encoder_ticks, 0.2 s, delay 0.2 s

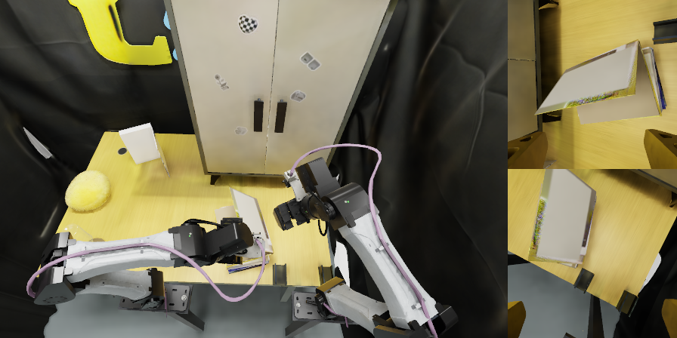R joints 30 63 75 -76 0 0, 202 -143 454, 39 22 -89, 50 -87 1, 94. L joints -72 66 50 -44 -23 26, 145 14 361, 51 -33 -80, -85 -6 -52, 67. Camera -140 -31 1123, 57 2 -82, 5 -100 2
2393,2760,2901,1188,2053,2052,94,1224,2796,2620,1547,1790,2345,67

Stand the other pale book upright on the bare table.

2393,2760,2901,1188,2053,2053,94,1211,2782,2506,1661,1738,2608,66
